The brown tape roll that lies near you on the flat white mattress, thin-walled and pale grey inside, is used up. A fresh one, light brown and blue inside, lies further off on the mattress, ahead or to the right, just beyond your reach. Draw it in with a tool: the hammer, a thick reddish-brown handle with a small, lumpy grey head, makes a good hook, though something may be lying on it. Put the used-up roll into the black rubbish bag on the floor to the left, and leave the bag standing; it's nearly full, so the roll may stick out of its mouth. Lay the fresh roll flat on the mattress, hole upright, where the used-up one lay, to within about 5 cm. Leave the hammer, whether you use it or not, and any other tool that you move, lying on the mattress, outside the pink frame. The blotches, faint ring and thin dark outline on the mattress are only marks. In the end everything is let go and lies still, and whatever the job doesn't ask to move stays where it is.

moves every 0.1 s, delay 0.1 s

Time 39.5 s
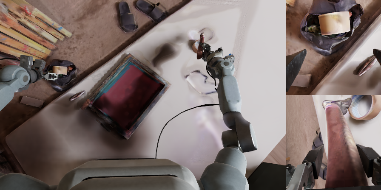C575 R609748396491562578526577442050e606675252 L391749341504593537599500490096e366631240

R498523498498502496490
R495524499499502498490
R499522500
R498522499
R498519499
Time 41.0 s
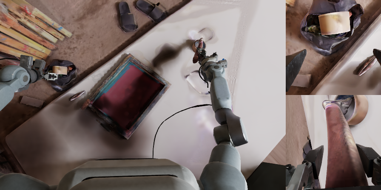C575 R610763396497563577528575440050e599677256 L391749341504593537599500490096e366631240

hold
hold
R498500494
R496500488
R496501478499498500490
R497500471499497500490
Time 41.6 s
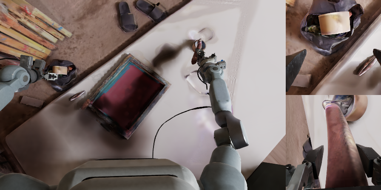C575 R607763393496563577528575440050e601678252 L391749341504593537599500490096e366631240

R495500463500496500490
R492501458500494500490
R491501452500492500490
R492500449500491500490
R492500447499491499490e520493455
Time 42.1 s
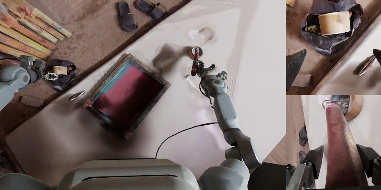C575 R603763373488563577534575444050e611678233 L391749341504593537599500490096e366631240

R491501447499491500490e517491456
R491500447500492501490
R494500447500492500490
R493501446499491499490
R492501447499491500490
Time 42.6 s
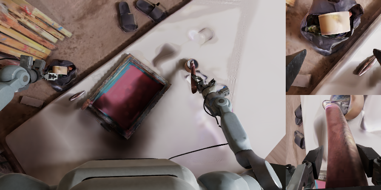C575 R598763347476563573543575450050e620671213 L391749341504593537599500490096e366631240

R492501447499491500490
R492502446499491499490
R492501446499491499490e511476474
R492501446499491500490e509477476
R492501447499491500490
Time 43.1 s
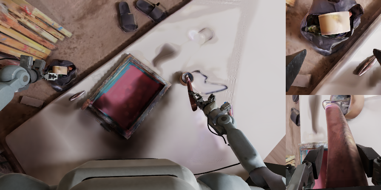C575 R591763321464564568551575458050e628658200 L391749341504593537599500490096e366631240

R492502447499491499490
R489502447499490500490
R488502447499490500490
R488502448499491499490
R487502447499491499490
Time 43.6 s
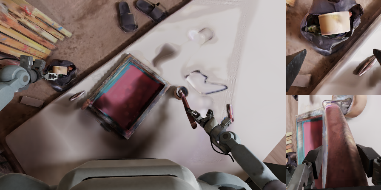C575 R585763295453563561558575467050e633645194 L391749341504593537599500490096e366631240

R485502447498490500490e504481491
R486502447498490500490e503484491
R486501449499490500490
R486501448499490500490
R485501447499490500490
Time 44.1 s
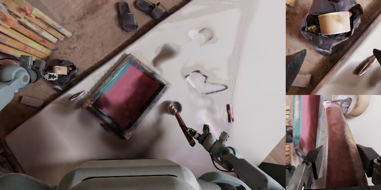C575 R576763270442564551563574479050e635636191 L391749341504593537599500490096e366631240

R484502445498490500490
R483502446498490500490
R483502447498490499490
R484501450498490500490
R485501453499490500490e499495493
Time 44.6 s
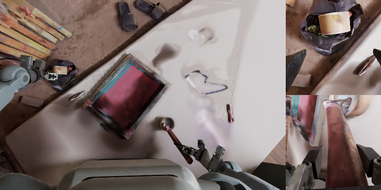C575 R567763245434564539567574490050e636630191 L391749341504593537599500490096e366631240

R488501460499491500490e499497493
R490501466499493500490
R495500482499496500490
R498500491
R501500497
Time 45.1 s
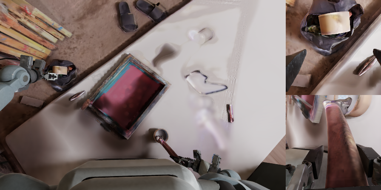C575 R561763230430565530567574498050e636629189 L391749341504593537599500490096e366631240

R501501498
R501501497
R501501498
R501501498
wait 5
R502494504
R504488507
R505480512502500499490
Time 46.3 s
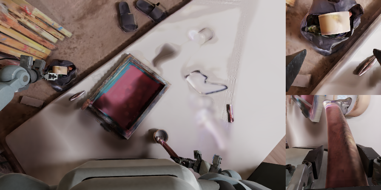C575 R562762230430565529567574497050e637627192 L391749341504593537599500490096e366631240

R505476513503500498490
R513482519507500493490
R521489525512500488490
R527498530515501485490
R528504530515501484490e500498497
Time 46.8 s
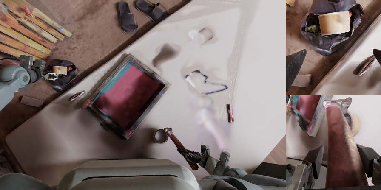C575 R572755241440569540577563506050e641616208 L391749341504593537599500490096e366631240

R530514532517503483490
R530520537519504483490
R528527538519504483490e483542432
R530529539519504482490e476550438
R532530538519505482490
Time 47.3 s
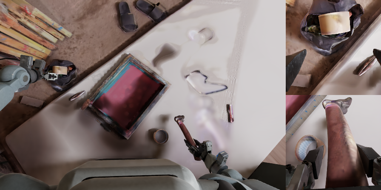C575 R587765256465570562593531518050e636627190 L391749341504593537599500490096e366631240

R532530537519504483490
R528531533516504485490
R526532528514504486490e462557482
R517531519509503492490e465548488
R513531511504503497490
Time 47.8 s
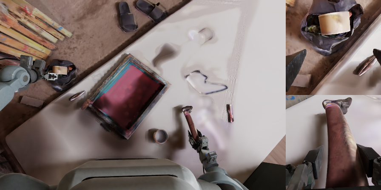C575 R599782269485557581598499518050e620654175 L391749341504593537599500490096e366631240

R509523509503501498490
R504519506
R502515503e483518497
R502511502e484514495
R504504503
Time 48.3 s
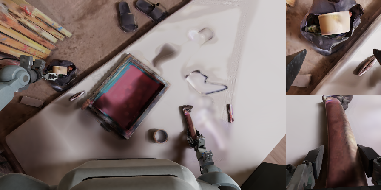C575 R600793271487555582598497518050e610667175 L391749341504593537599500490096e366631240

R504500504
R503499504
R503499503
R503499503
R502499503
R502499503
R501499502
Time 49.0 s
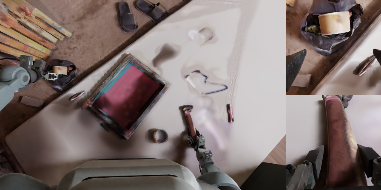C575 R601794271488555582598497517050e609668174 L391749341504593537599500490096e366631240

hold
hold
hold
R500499501500500500521
R500499500500500500521
R500500500500500500518
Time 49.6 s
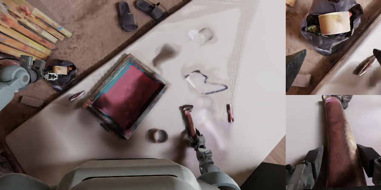C575 R601793272488555583599496517058e608668174 L391749341504593537599500490096e366631240

R500502498499500500506
R500502498
R500501498
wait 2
R500488499
R500476499
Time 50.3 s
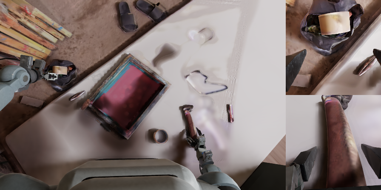C575 R601793272488555583599497517070e609667173 L391749341504593537599500490096e366631240

R501463495
R500456489e512463478
R500452480e510456474
R502449476
R504455477
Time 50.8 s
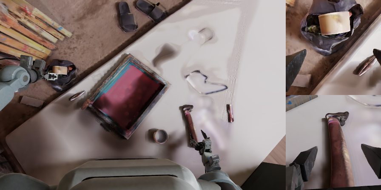C575 R602773266488555582599496516070e615650165 L391749341504593537599500490096e366631240

R502462480
R500479488e497480486
R500493496e493496489
R501498501
hold
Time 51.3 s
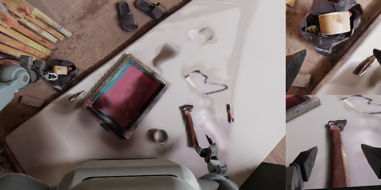C575 R603761259488555582599497517070e617637160 L391749341504593537599500490096e366631240

hold
hold
hold
hold
hold
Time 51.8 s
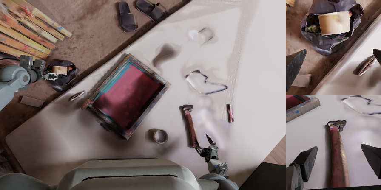C575 R603761259488555583599497517070e617637160 L391749341504593537599500490096e366631240

hold
hold
hold
hold
hold
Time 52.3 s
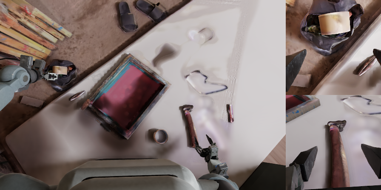C575 R603761259488555583599497517070e617637160 L391749341504593537599500490096e366631240

hold
hold
hold
hold
hold
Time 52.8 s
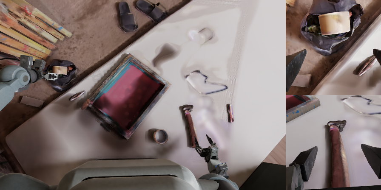C575 R603761259488555583599497517070e617637160 L391749341504593537599500490096e366631240

done
